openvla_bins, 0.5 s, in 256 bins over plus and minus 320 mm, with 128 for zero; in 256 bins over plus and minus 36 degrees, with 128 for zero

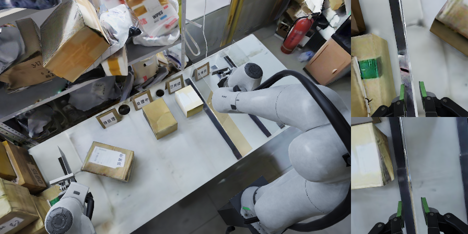R 214 -82 1110, -17 24 96, 88 -40 26, 35. L -406 348 930, -26 19 95, 86 -40 32, 27. Camera 1106, 0 -41 -91

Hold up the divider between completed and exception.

128 130 133 127 127 128 0 130 117 110 111 131 89 139
